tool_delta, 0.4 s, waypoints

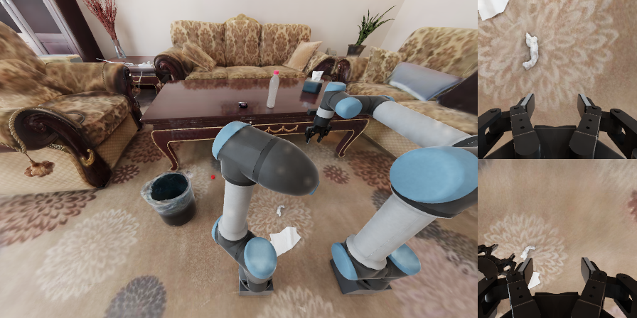R 434 496 711, 0 100 -1, 98 0 18, 60. L 260 758 604, 1 100 8, -92 -2 39, 55. Camera 970, 1 67 74, 100 -2 0

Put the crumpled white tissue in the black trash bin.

R500500500500500500500 L547443592503509506498
